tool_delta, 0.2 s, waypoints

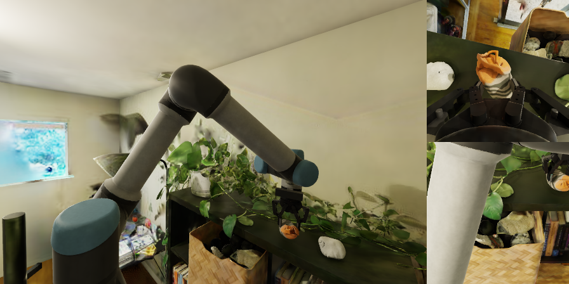R 311 355 657, -2 100 -2, -86 -1 51, 51. Camera 413, 0 5 100, 100 -3 0

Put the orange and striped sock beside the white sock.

R480456515501498505463
